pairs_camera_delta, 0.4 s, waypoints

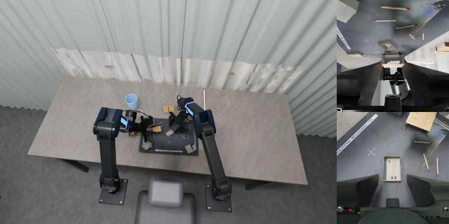R 27 113 1218, -46 69 56, -59 -71 38, 50. L -90 111 1167, 76 16 63, -22 -85 47, 36. Camera 1161, 0 -48 -88

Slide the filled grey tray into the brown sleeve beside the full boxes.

R: position x=-1 y=+3 z=+2 rotation rx=-0.2 ry=-0.1 rz=-0.3 grip=+1 | L: position x=+1 y=-2 z=-1 rotation rx=+0.5 ry=+0.3 rz=+0.3 grip=-10
